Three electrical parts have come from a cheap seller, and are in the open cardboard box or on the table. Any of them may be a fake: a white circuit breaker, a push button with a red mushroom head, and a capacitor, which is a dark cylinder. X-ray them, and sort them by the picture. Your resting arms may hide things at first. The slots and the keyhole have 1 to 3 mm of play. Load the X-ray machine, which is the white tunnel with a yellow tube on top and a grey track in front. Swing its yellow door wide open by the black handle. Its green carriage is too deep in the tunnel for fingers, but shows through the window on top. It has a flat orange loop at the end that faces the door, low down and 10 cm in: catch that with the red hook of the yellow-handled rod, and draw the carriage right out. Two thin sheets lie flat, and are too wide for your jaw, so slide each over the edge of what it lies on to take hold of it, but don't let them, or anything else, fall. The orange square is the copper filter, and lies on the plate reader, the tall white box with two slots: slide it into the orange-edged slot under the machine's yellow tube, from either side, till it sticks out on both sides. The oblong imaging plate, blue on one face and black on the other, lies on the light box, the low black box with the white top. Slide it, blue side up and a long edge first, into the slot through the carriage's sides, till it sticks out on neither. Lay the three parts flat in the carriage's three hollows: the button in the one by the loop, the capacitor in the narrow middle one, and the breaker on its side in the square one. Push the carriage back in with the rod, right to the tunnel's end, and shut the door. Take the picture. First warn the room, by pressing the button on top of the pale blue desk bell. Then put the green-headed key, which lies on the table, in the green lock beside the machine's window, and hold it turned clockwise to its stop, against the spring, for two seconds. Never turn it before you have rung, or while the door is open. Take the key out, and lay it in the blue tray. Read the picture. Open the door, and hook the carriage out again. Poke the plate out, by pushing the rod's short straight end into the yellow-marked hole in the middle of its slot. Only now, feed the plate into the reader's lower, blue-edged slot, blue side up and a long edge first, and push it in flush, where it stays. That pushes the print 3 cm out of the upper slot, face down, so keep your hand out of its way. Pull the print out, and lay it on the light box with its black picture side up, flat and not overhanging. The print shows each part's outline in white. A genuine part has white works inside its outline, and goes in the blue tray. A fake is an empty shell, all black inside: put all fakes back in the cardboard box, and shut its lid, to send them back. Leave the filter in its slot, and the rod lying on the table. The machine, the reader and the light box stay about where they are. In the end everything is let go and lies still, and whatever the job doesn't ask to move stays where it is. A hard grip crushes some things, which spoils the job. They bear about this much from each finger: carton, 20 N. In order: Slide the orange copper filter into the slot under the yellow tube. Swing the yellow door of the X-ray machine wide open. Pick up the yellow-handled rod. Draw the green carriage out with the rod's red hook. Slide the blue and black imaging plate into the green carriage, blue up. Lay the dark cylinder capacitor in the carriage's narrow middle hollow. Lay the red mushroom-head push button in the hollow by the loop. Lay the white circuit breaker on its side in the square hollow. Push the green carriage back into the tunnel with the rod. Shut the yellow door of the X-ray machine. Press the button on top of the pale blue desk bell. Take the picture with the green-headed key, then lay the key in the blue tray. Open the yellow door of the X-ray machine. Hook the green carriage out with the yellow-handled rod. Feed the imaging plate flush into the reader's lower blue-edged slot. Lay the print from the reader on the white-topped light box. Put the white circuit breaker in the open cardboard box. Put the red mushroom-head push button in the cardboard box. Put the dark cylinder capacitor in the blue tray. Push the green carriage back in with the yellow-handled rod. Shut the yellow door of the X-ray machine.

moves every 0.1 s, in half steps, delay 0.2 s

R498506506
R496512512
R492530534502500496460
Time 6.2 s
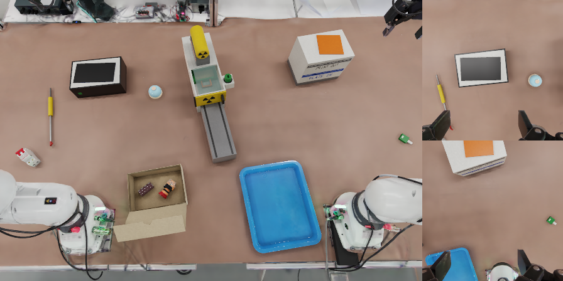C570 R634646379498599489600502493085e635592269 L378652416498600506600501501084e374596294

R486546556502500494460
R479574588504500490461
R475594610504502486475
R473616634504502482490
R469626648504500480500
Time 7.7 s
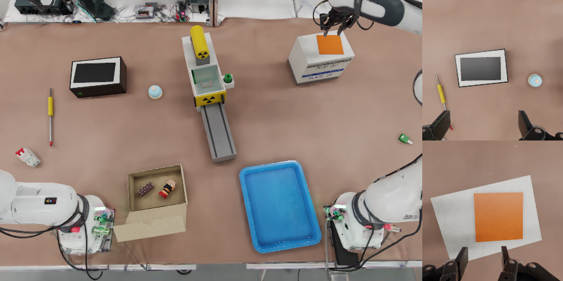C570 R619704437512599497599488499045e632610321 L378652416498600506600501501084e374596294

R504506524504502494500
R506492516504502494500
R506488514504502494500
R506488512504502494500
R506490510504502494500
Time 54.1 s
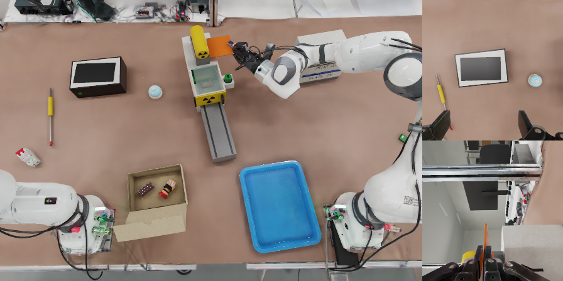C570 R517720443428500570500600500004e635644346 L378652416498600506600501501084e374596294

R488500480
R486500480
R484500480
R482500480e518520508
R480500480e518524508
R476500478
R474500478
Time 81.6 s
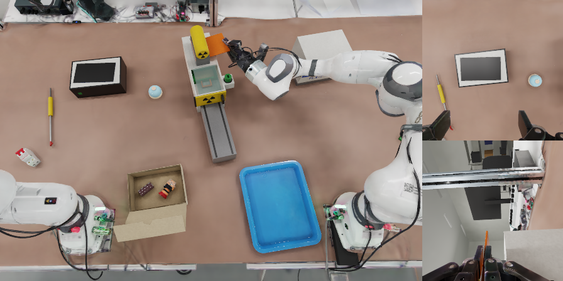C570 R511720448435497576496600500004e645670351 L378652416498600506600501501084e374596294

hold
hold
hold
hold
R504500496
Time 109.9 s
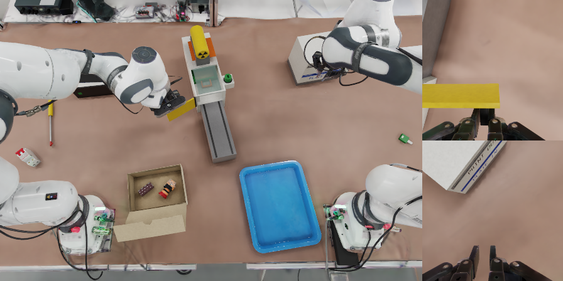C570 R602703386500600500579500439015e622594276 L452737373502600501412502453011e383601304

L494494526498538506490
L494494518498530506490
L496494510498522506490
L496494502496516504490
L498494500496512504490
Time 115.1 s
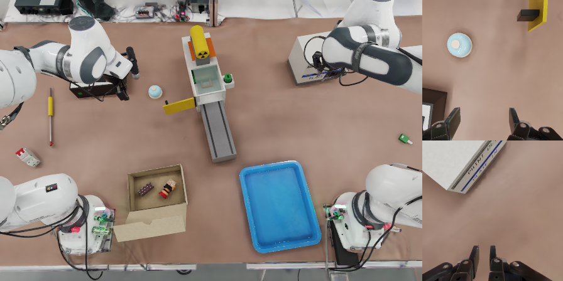C570 R602703386500600500579500439015e622594276 L408720381501600500547499412063e381594283

L402514501496366496500
L404516501496368496500
L404516501496368496500
L404518503496368494500
L404518503496368494500
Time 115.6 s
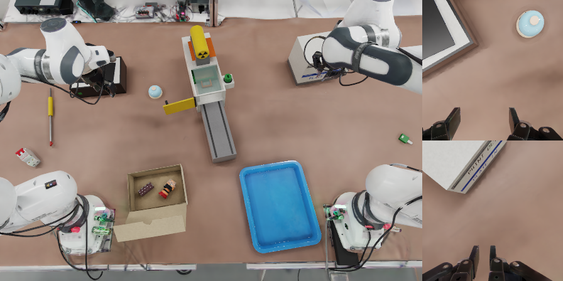C570 R602703386500600500579500439015e622594276 L389723383501600500598499479063e379593282

L404520505496368494500
L406522505496368494500
L408524507496368494500
L408528509496370494500
L408532511496370494500
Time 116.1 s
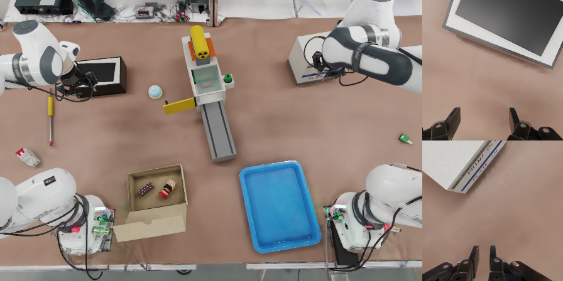C570 R602703386500600500579500439015e622594276 L368724384501600501579499561063e376593283

L406536513496372494500
L404540515496374494500
L404542517494376494500
L406542521494376494500
L406540525496378494500
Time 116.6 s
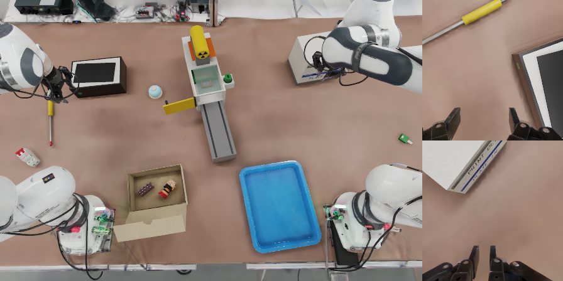C570 R602703386500600500579500439015e622594276 L350726384499600503506497600063e372594285

L406542527496378492500
L404542527496378492500
L402544525496378492500
L400546525496378494500
L402548525496382494500
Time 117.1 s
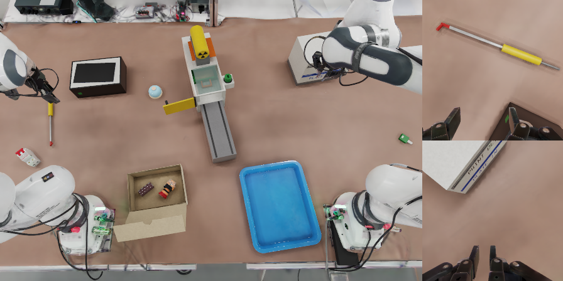C570 R602703386500600500579500439015e622594276 L331729385499600502431497573063e365596290

L406550523496384494500
L412552523498392494500
L420552524498400494500
L434556524496420494500
L448556522496436496500
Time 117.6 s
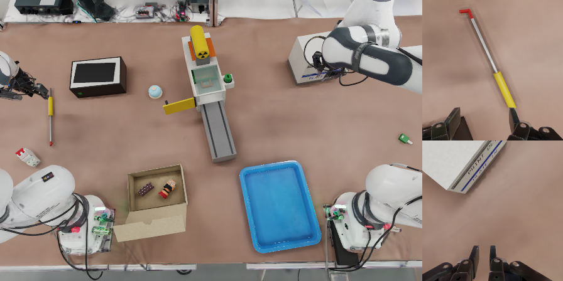C570 R602703386500600500579500439015e622594276 L313732386498600503400498506063e357598295

L466562522496460496500
L480566520496478496500
L492564516496488496500
L496562514496494496500e486530554
L498550512496496496500e490526548
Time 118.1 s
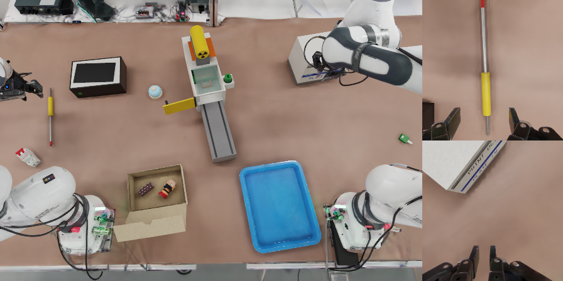C570 R602703386500600500579500439015e622594276 L306738387498600503402498479063e354601300

L502542514496498494500
L504534514496500494500
L502532514496500494500
L500532510496500494500
L500532510496500494500
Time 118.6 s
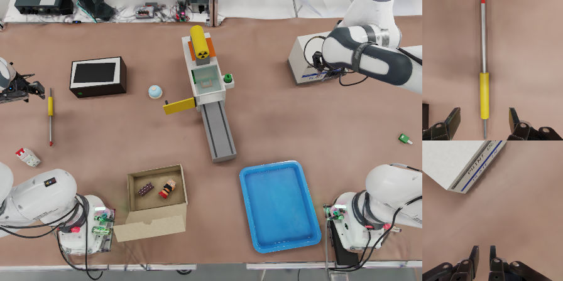C570 R602703386500600500579500439015e622594276 L306740387497600502403497477063e354603303

L502532508496500494500
L502526506496502494500
L502516502
L502504498
L502494496
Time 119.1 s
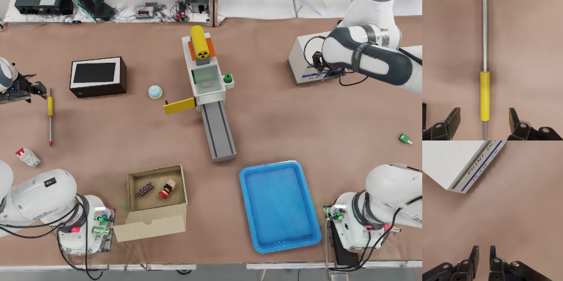C570 R602703386500600500579500439015e622594276 L306745389499600501403500476063e352604306

L502490494
L502490494
L502492494
L502492494
L502492494
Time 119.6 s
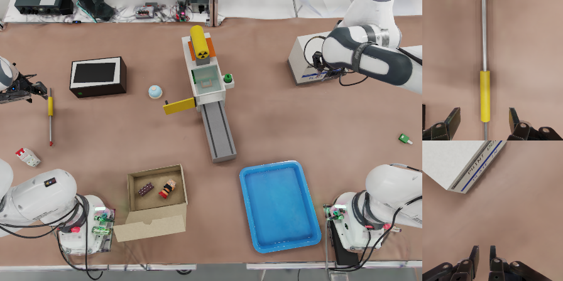C570 R602703386500600500579500439015e622594276 L306745389500600500403500477063e351605307

L502492494
L502492494
L502494494
L504498494
L504502494
L502502494
L502502496
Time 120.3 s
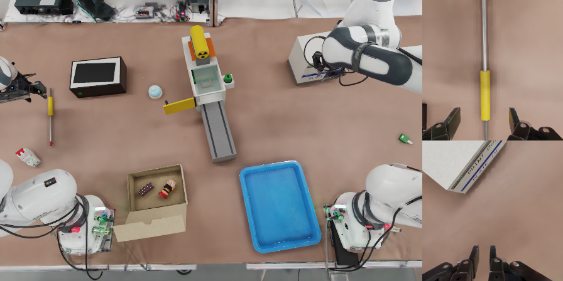C570 R602703386500600500579500439015e622594276 L306744389500600500403500477063e352605306

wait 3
L498500504
L498502504
L498502504
L498502504
L498502504
hold
hold
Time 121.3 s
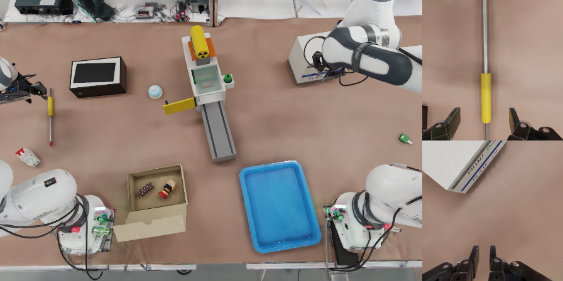C570 R602703386500600500579500439015e622594276 L306744388500600500403500477063e352604306

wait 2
L500506502
L502512504
L502522506500500500484
L504534510500500500484
L504548514500500500485e508524544
L506558516e510530554
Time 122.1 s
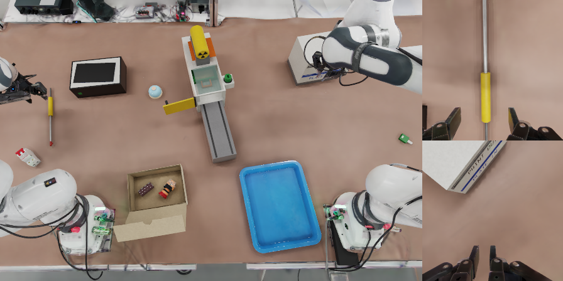C570 R602703386500600500579500439015e622594276 L306745388500600501403500477047e352605307

L504564516
L502566516
L498562514
L492560512e508536554
L490552512e514536554
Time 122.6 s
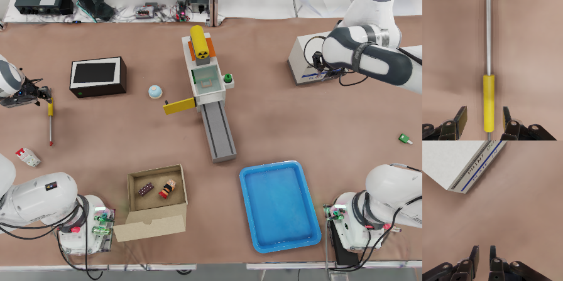C570 R602703386500600500579500439015e622594276 L308754389500600501403501477046e353608313

L490548514
L492540518
L494534518
L492528516e516526538
L490522516e520524536
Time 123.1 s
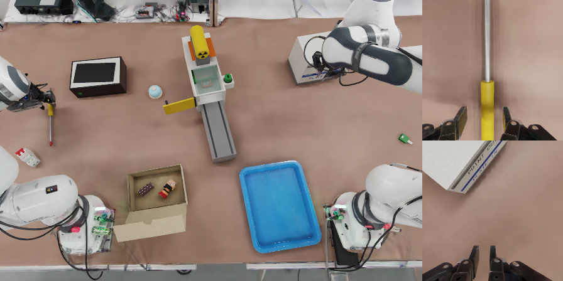C570 R602703386500600500579500439015e622594276 L308760389501600501403501476046e354611318

L492518516
L494514516
L494512516
L492512514
L492512512
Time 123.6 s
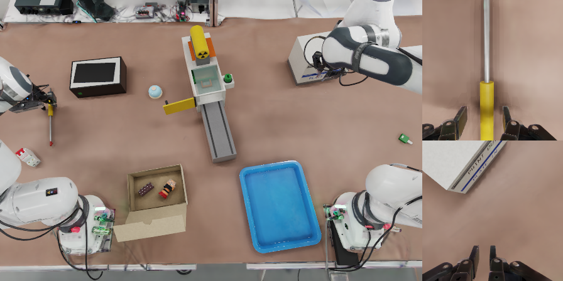C570 R602703386500600500579500439015e622594276 L308762389501600502403501476046e356613320

L494512512
L498510508
L500506506
L502502500498500498460
L502498498498500498460
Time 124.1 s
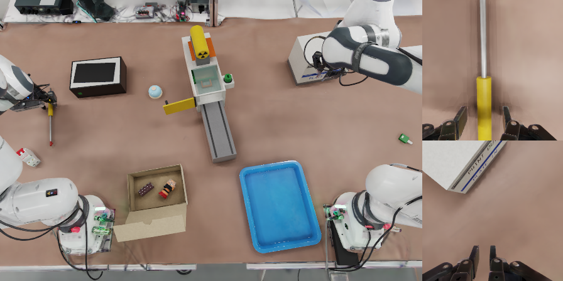C570 R602703386500600500579500439015e622594276 L307764391499600501403499477046e356615322

L502494494498500498460
L502494494500500498471
L502494496500500500482
L502494496500500500482
L504494496500500500482
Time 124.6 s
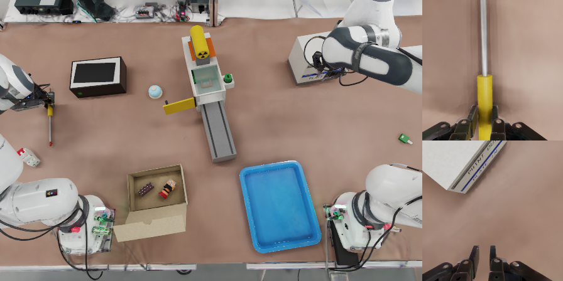C570 R602703386500600500579500439015e622594276 L306764391500600500403500477018e356615323

L504494496
L504494496
L504494498
L504494498
L504494498
L502494496
L502496496
L502498496
L502500496
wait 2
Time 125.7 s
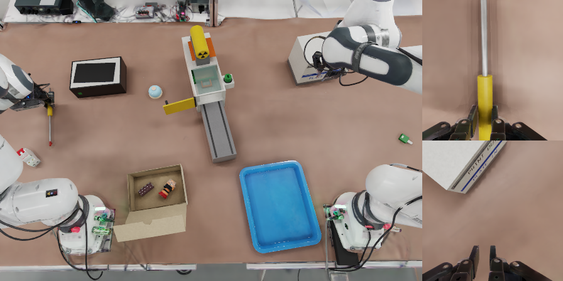C570 R602703386500600500579500439015e622594276 L307763391500600501403500477018e357615323

hold
hold
hold
L498500500500500500514
L498500500500500500512
L498500500500500500512
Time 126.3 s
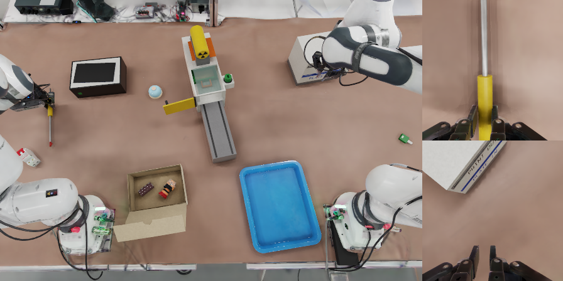C570 R602703386500600500579500439015e622594276 L307763390500600500403500477018e357615322

L498500500500500500505
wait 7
L498494500
L500488500
L500476500
L502466500
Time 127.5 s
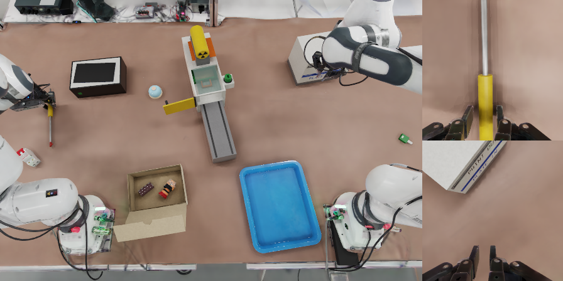C570 R602703386500600500579500439015e622594276 L307763391500600501402500478031e357614322

L502464498e524482488
L504466496e528484488
L506476496500500500470
L512488500500500498470
L514496502502500498472
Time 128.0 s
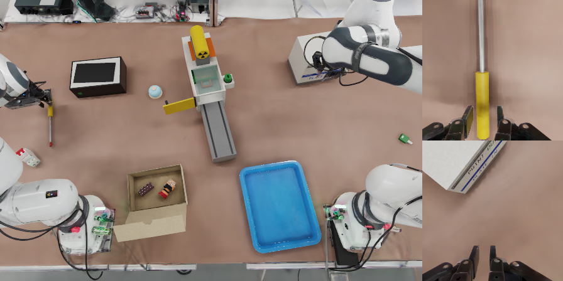C570 R602703386500600500579500439015e622594276 L305758390499600500403499478029e358612320

L512500502502498496487
L512500504
L510500504
L508500504
L506500502
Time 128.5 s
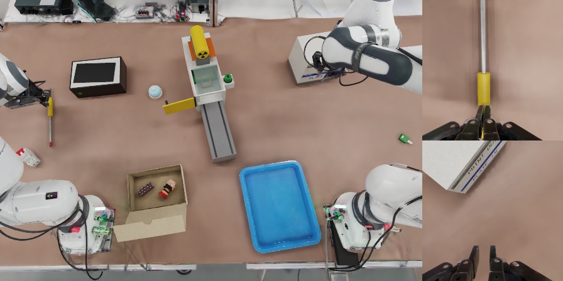C570 R602703386500600500579500439015e622594276 L306757390500600500403500476000e359612320

hold
hold
hold
hold
L498502500
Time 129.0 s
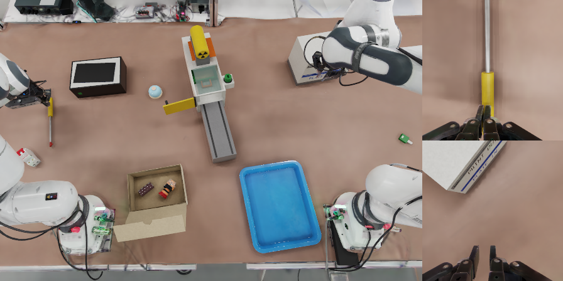C570 R602703386500600500579500439015e622594276 L307757390500600501403500477000e360612320

L496506500
L496508500
L494512500e510510514
L492516500e510512518
L492518500
L492522502
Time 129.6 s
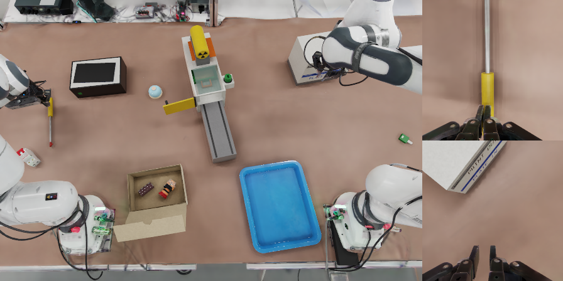C570 R602703386500600500579500439015e622594276 L307757390501600501403502477000e360612320

L492524504
L492524506
L490522506
L490518508
L490518508
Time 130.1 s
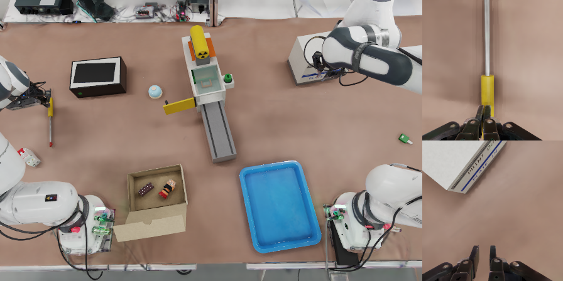C570 R602703386500600500579500439015e622594276 L308758389502600501403502477000e361612321

L490516510
L492516510
L492516510
L496512512
L498508512e516512516
L506504510e520508512
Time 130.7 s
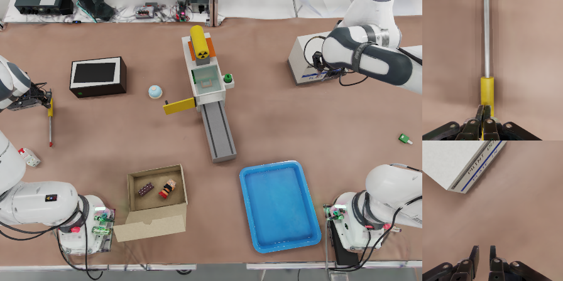C570 R602703386500600500579500439015e622594276 L307760389501600500403501477000e362613322

L510504506
L514504506
L514504504
L512504502
L512504500
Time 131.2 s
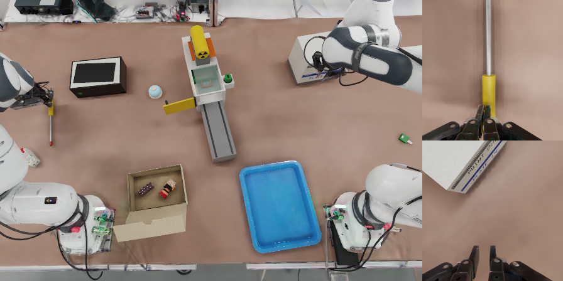C570 R602703386500600500579500439015e622594276 L309760391500600501402501478000e364614323

L510504500
L510504498
L510504498e514502504
L508504498e514502504
L506504496
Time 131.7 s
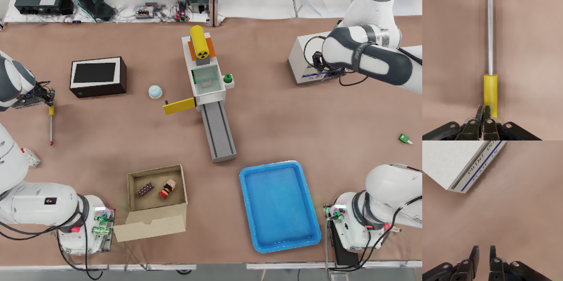C570 R602703386500600500579500439015e622594276 L310760392500600501402501478000e365614324

L504504494
L502500494
L502496492
L500488492
L500478492
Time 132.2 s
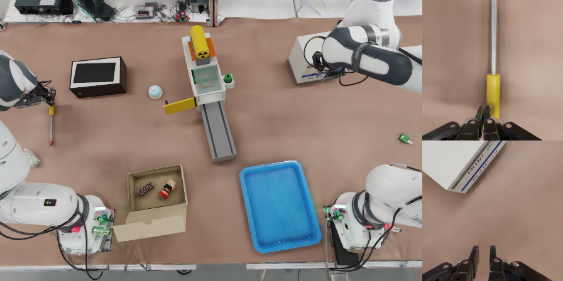C570 R602703386500600500579500439015e622594276 L310760392500600501403500477000e366614324

L500464492498500500540
L500452492498500500540
L500444492498500498540
L502436490498500498532
L502440490498500496520e508468462
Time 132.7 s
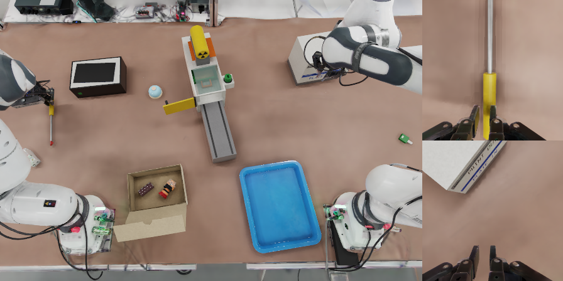C570 R602703386500600500579500439015e622594276 L309757392498600501403499478026e367613323

L504446488498498496508e508470466
L508460488
L512470490
L512478490
L512480490
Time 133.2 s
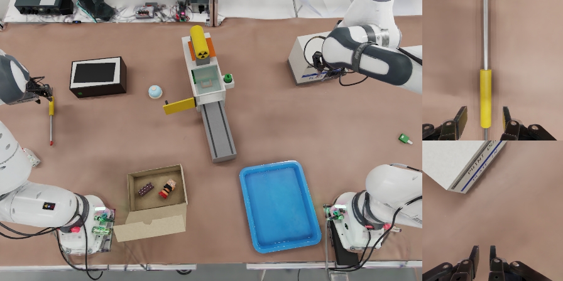C570 R602703386500600500579500439015e622594276 L307752392498600501402498478046e369612321

L510480490
L510480490
L510480492
L508482492
L506488492
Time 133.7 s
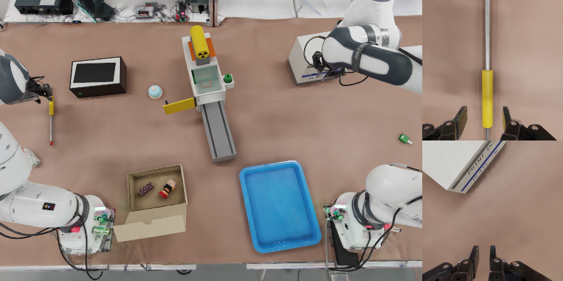C570 R602703386500600500579500439015e622594276 L308751392500600500403500478046e369611320

L502496492
L500502492
L498506496
L498506500
L496504502
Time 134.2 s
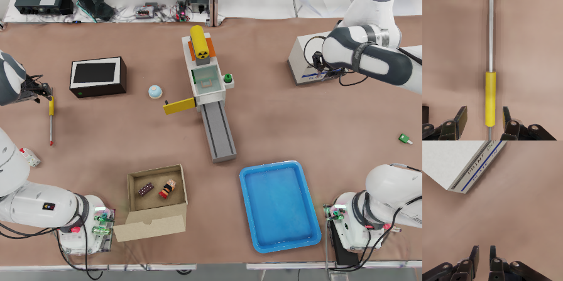C570 R602703386500600500579500439015e622594276 L309749391501600500403501477046e369609318

L496502504
L496502504
L496502504
L496502504
L496502504
L496502504
L496504504
L496508504
L494514504500500502460
L492522504500500500460
L490530504500500500460
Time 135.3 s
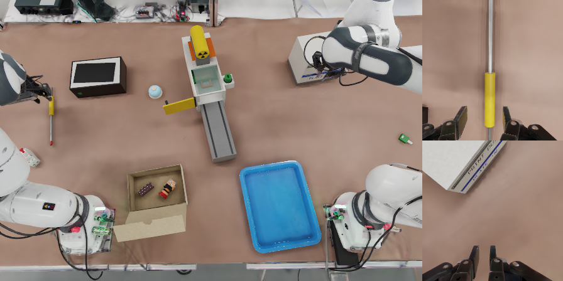C570 R602703386500600500579500439015e622594276 L309749391500600500403500477045e368609319

L488538504500500500471
L488540508500502500486
L488540510
L490534512
L492530516
